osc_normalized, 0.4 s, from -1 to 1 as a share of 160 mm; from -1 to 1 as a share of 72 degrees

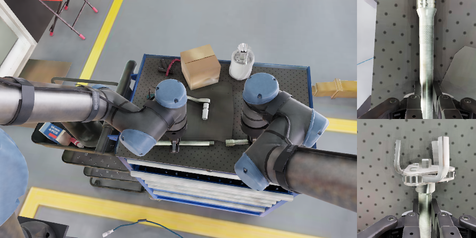R 433 -110 31, 1 -10 -100, -99 -14 0, 17. L 398 139 16, 0 6 -100, 99 13 1, 17. Camera 75 2 816, 45 16 -88, 18 -98 -9

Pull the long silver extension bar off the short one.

[0.001, -0.002, -0.003, 0.000, 0.000, 0.000, 0.89, -0.001, 0.002, -0.001, -0.002, 0.001, 0.000, 0.89]
